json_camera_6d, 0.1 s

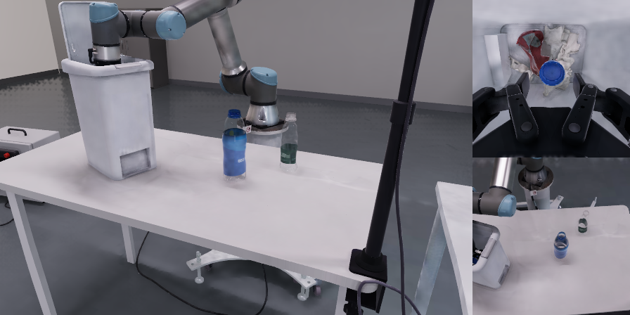R -386 -138 1092, -7 91 41, -71 -34 62, 59. Camera 484, 0 -92 -40
{"arm": {"position": [-0.386, -0.138, 1.092], "rotation": [-0.698, 0.251, -0.670, -0.712, -0.338, 0.616], "gripper": 0.059}}

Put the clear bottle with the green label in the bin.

{"arm": {"position": [-0.385, -0.204, 1.040], "rotation": [-0.699, 0.255, -0.668, -0.713, -0.323, 0.622], "gripper": 0.059}}
